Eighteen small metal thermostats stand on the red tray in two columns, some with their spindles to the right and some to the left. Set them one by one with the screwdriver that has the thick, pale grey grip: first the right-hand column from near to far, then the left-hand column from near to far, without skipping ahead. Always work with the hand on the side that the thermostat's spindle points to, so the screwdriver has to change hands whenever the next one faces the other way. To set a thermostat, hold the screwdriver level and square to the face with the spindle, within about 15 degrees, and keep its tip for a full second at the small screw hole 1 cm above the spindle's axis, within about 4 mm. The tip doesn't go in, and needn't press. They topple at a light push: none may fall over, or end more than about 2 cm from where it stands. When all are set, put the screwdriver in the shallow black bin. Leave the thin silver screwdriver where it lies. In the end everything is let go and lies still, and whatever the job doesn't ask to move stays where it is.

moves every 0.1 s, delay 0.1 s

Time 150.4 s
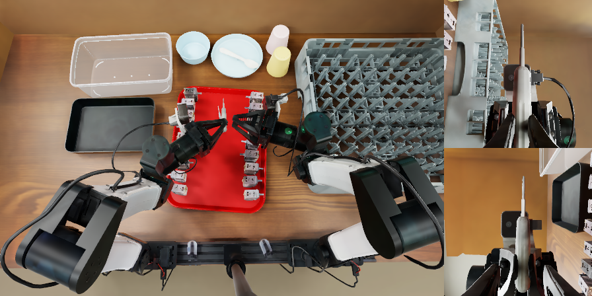C572 R506645317404500528500600500034 L504647316580501560500400502011

R482503521
R489504519501503499500
R493504516
R497505514500503499489
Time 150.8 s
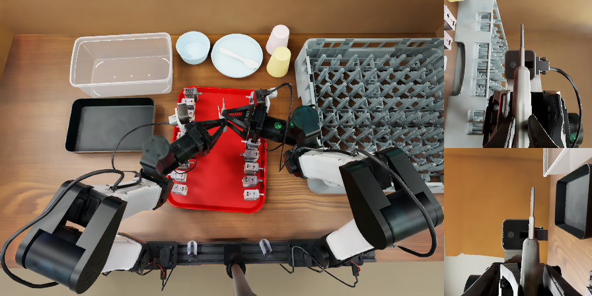C572 R502645320404500528500600501034 L504647316580501560500400502011

R498504512500502499489
R498504511500502499495
R498502511
R498502511
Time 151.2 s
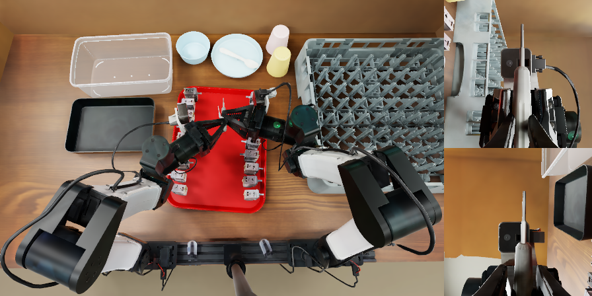C572 R502645321404500528500600500024 L504646316580501560500400501011

R499502509
R499503505501501500476
R500503502500501500476
R500501501500500500490
